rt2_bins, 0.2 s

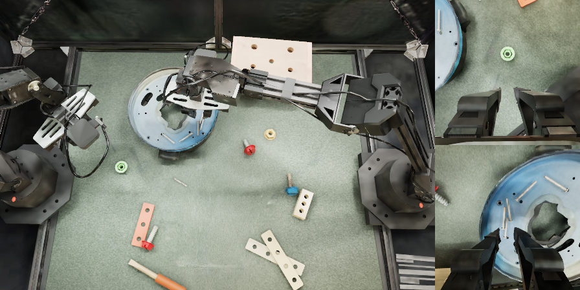R 166 44 98, 4 -1 -100, 16 99 0, 17. L 92 306 117, -17 -21 -96, -79 61 0, 15. Camera -181 -7 887, 32 0 -95, 2 -100 0

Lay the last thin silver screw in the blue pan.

0 111 135 128 129 123 156 183 128 128 128 128 128 128 184
